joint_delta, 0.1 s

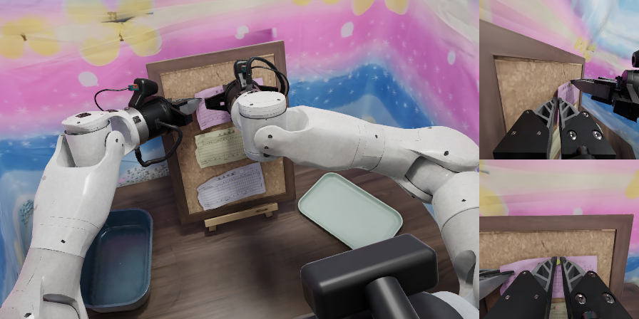R joints -11 -67 17 -98 104 19 -82, 600 -19 353, 92 -4 -39, -5 -100 0, 9. L joints 31 -47 -45 -82 -76 40 -25, 591 65 340, 48 -84 -25, -75 -54 37, 0. Camera -53 163 926, 61 -19 -77, -29 -96 0

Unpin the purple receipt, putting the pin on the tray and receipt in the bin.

R501505505475511500480491 L500500501500500500500499
